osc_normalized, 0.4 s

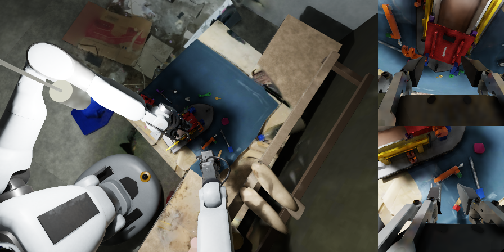R 540 -105 123, 33 38 -87, 89 -43 15, 29. L 549 90 114, 36 -10 -93, -22 96 -19, 62. Camera 463 -40 1087, 8 11 -99, 81 -59 0

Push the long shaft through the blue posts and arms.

[0.304, -0.064, -0.131, -0.287, 0.040, 0.103, 0.44, -0.017, -0.011, 0.020, -0.206, 0.043, 0.216, -0.24]
